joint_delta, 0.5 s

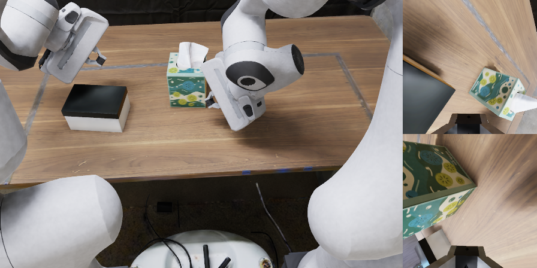R joints 9 19 12 -137 109 151 9, 468 -39 96, 30 65 -70, -64 -40 -65, 0. L joints 16 20 -5 -119 -50 124 61, 571 256 181, 8 -66 -75, 47 -64 62, 0. Camera -192 30 745, 64 -4 -76, -8 -100 -1

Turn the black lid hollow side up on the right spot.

R580524497527682539207500 L578476519476484437751500
